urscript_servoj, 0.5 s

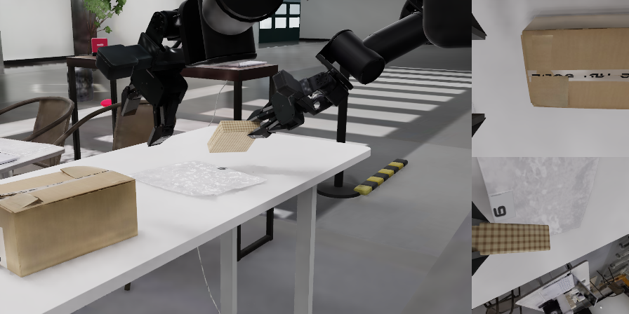R joints -32 -38 77 -95 -6 32 -21, 477 -95 111, 81 28 -51, 59 -35 73, 24. L joints 0 60 -31 -121 142 -39 47, 419 318 185, 53 -4 -85, 85 -6 53, 75. Camera -291 961 373, 59 -77 -25, -79 -61 0
servoj([-0.5665, -0.6600, 1.3516, -1.6577, -0.1036, 0.5626, -0.3593]) # right
rq_move(199) # right
servoj([-0.0051, 1.0505, -0.5364, -2.1098, 2.4779, -0.6733, 0.8180]) # left
rq_move(76) # left

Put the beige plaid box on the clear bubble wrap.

servoj([-0.6229, -0.4307, 1.4730, -1.4047, 0.0810, 0.5534, -0.4462]) # right
rq_move(214) # right
rq_move(75) # left
